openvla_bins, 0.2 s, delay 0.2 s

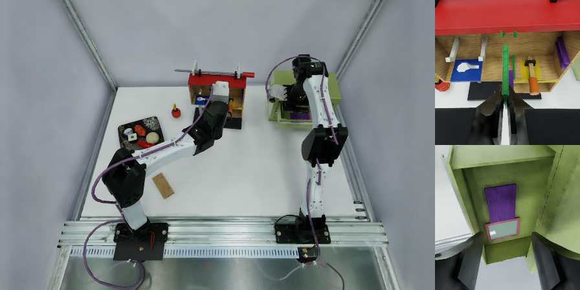R 341 -162 986, 2 30 95, 7 -95 30, 63. L 6 -157 904, 10 -75 65, 99 10 -4, 6. Camera 951, -1 -51 -86

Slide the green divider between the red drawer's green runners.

128 128 128 128 128 128 176 128 128 128 128 128 128 0
